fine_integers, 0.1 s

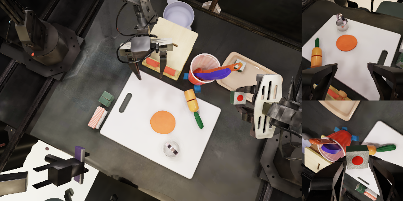R 71 -184 181, 32 30 -90, -81 -41 -42, 36. L 38 76 125, -62 -42 -67, -48 87 -10, 57. Camera -137 -9 707, 18 8 -98, 43 -90 0
7137,-18381,18121,-23210,13924,-1695,3553,3841,7641,12530,5302,-22689,3757,5654

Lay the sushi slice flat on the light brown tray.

9724,-20991,16720,-23179,15747,-1463,0,2560,9797,11684,4138,-23749,3096,5760
